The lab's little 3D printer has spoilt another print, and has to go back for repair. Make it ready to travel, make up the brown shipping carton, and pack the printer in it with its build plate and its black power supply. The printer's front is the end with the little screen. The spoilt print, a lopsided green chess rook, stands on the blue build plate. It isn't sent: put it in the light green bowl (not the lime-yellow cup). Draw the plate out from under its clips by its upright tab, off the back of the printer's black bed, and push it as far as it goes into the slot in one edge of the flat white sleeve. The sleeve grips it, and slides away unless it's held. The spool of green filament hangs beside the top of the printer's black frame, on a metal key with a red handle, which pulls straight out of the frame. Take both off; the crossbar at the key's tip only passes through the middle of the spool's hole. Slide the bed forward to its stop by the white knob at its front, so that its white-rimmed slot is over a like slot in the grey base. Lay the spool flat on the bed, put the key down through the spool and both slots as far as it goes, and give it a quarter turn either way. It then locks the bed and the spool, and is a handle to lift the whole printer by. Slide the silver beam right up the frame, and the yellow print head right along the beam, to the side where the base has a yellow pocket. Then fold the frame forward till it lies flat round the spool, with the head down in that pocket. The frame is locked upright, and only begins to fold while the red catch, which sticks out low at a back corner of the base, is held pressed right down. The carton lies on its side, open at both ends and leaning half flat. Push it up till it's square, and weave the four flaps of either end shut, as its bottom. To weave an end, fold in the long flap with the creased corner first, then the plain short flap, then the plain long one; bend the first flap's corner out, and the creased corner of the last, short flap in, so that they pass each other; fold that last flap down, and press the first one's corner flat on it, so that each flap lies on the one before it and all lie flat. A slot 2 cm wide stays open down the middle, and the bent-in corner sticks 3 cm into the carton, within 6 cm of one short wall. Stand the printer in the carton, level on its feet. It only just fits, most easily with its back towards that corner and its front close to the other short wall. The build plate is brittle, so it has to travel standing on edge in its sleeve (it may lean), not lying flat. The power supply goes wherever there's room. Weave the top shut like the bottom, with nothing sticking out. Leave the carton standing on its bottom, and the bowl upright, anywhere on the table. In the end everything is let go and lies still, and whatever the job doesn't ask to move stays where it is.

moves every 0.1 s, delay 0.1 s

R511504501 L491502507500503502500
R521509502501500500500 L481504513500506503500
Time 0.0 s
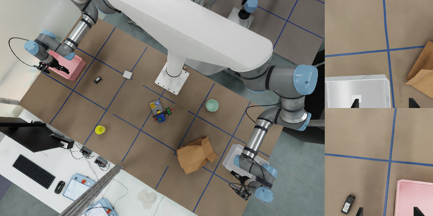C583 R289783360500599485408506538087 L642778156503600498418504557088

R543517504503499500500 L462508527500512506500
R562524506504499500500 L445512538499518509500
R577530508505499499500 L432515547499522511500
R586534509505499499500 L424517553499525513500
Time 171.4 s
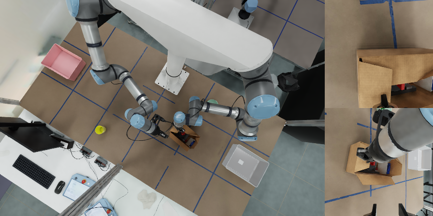C583 R506756231556577468567436463042 L534808241508595470575474439000

L502507498
L500504499
L500502500
hold
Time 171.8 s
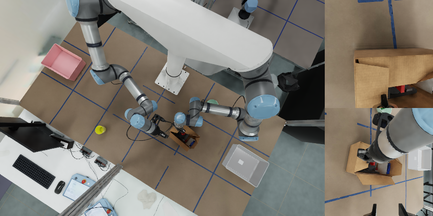C583 R506756231556577468567436463042 L534810240508595470575474439000

L499490501
L499478502
L498464500501500500500
L497451498
L496439492503500501500
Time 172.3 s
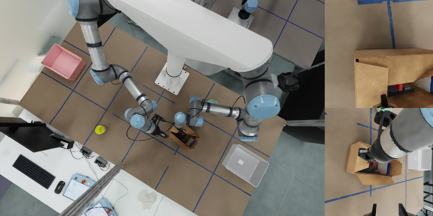C583 R506756231556577468567436463042 L535807240509595470575474439000

L495430487504499501500
L494435480505499502500
L492442475506499502500
L489458462509499504500
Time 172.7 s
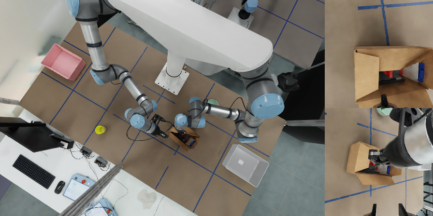C583 R506756231556577468567436463042 L533791237508596473575476439000

L486471450511500505500
L483483438513499506500
L481491431515499507500
L482501437514499506500
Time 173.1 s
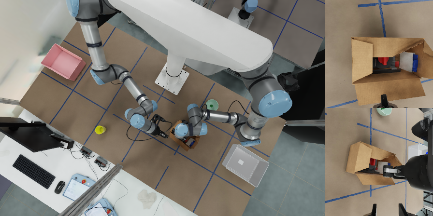C583 R506756231556577468567436463042 L531784227505598481577484438000

L484510444512500506500
L488523456509500505500
L490535465507500504500
L492553473506500503500
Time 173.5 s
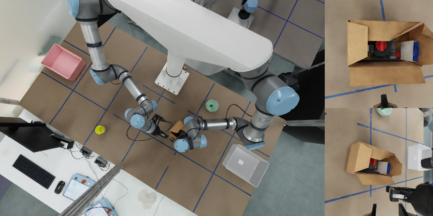C583 R506756231556577468567436463042 L527786213500600492577494437000

L494568477505500502500
L496571483504500501500
L497570488503500501500
L500553495
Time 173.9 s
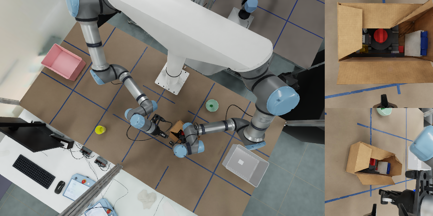C583 R506756231556577468567436463042 L525800207498600496578499437000

L502536500
L508509507
L513487514
L519473522
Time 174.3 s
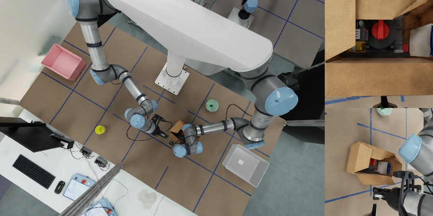C583 R506756231556577468567436463042 L526810206498600497578500437000

L523463528
L530467536
L535472542
L537489545
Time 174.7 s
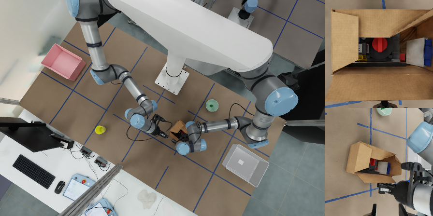C583 R506756231556577468567436463042 L531803212498600497578500437000

L538504547
L532519540
L525528533
L517528523
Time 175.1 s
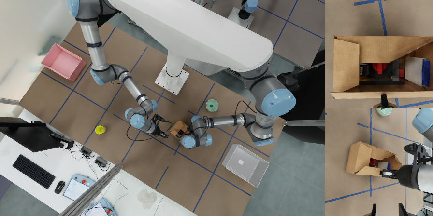C583 R506756231556577468567436463042 L540803223498600497578500437000

L511525515
L506508509
L504493505
L502485503
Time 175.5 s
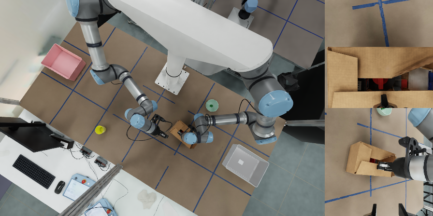C583 R506756231556577468567436463042 L543809227498600497578500437000

L501480502
L500483501
L500488500
L500492500
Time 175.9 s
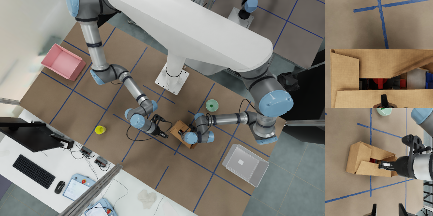C583 R506756231556577468567436463042 L544805228498600497578500437000

L499495500
L499497500
L499498500
hold
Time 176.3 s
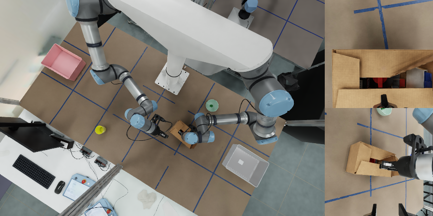C583 R506756231556577468567436463042 L544804228498600497578500437000

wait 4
L507493495499500500500
L514486489498500500500
L524476482496500500500
L532470476495500500500
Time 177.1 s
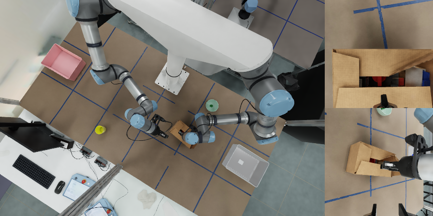C583 R506756231556577468567436463042 L545802227498600497577500437000

L542468469493500500500
L549468463492500499500
L557476457491500499500
L563483453490500499500
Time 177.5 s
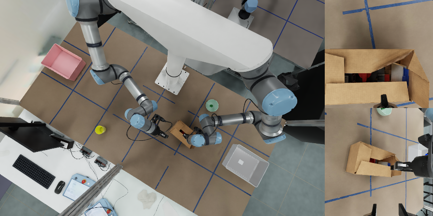C583 R506756231556577468567436463042 L554795220498600491577496437000

L563496453490500500500
L561507454490500500500
L551516462492500500500
L541523468494500500500
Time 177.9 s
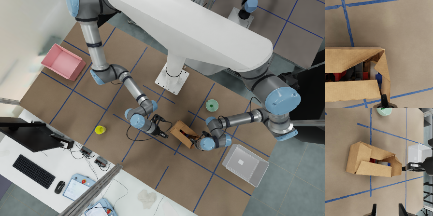C583 R506756231556577468567436463042 L566792211498599484577492437000

L526525478496500499500
L514526486
L499518499
L487510510
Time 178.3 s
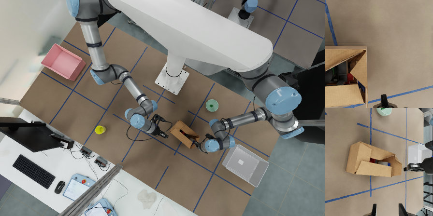C583 R506756231556577468567436463042 L575798203498598479577488438000

L477505520
L470502527
L465507531
L463514533
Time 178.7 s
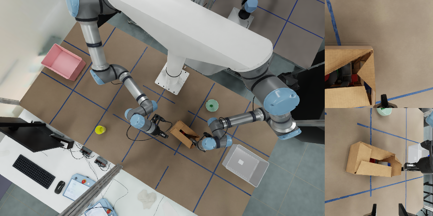C583 R506756231556577468567436463042 L571800207499598479577488438000

L468523529
L473530524
L481529517
L487527511
